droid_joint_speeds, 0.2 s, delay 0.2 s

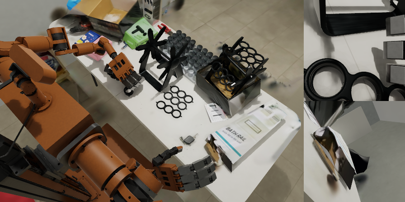R joints 99 -82 -141 -56 -114 128 151, 324 -423 133, 92 2 -39, -3 100 -1, 114, tips -129 -30 147, -226 -162 111, -203 -195 108, -176 -221 95. L joints -142 -76 -37 19 -131 -99 -33, 497 188 37, 40 11 -91, 49 -86 11, 63, tips -133 57 131, -158 129 128, -132 155 128, -106 179 116. Camera -16 -492 1150, 39 35 -85, 67 -74 0

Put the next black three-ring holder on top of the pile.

[0.00, 0.00, 0.00, 0.00, 0.00, 0.00, 0.00, 0.00, 0.000, 0.000, 0.000, 0.000, 0.000, 0.000, 0.000, 0.000, 0.000, 0.000, 0.000, 0.000, 0.02, 0.06, 0.01, 0.17, -0.02, 0.06, -0.11, 0.49, 0.000, 0.000, 0.000, 0.000, 0.000, 0.000, 0.000, 0.000, 0.000, 0.000, 0.000, 0.000]
